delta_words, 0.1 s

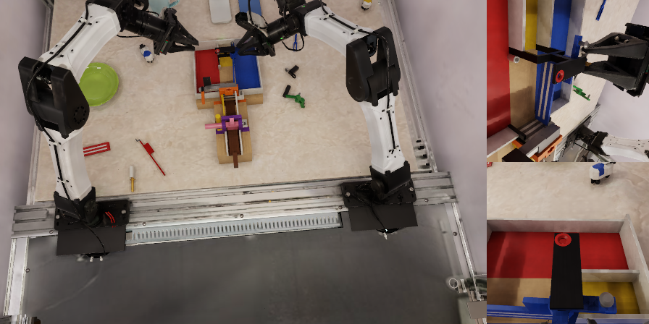R -8 822 584, -87 47 -15, -11 10 99, 24. L -140 752 548, 80 60 0, 56 -76 33, 18. Camera 912, 0 96 28, 100 0 0

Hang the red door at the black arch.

R right 5 down 1 near 3 tipnear 1 tipright 1 open 1 L left 3 down 2 tipleft 1 open 3
